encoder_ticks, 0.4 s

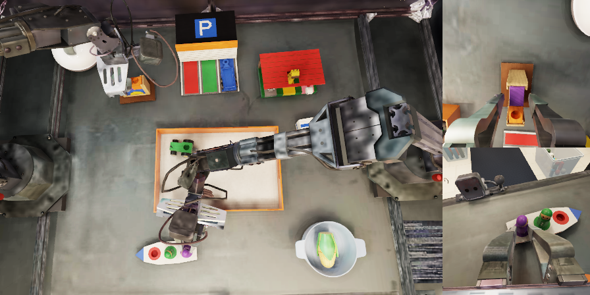R joints 1 46 -10 72 62 -119, -186 77 37, -84 21 -50, 23 97 2, 17. L joints 40 4 28 2 59 34, 220 222 72, 0 -1 -100, 99 11 0, 33. Camera -108 -17 725, 22 1 -98, -4 -100 -2
2057,2568,1939,2869,2749,692,17,2507,2096,2362,2071,2719,2438,33

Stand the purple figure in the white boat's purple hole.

2056,2566,1943,2869,2749,690,30,2507,2096,2362,2071,2719,2438,33
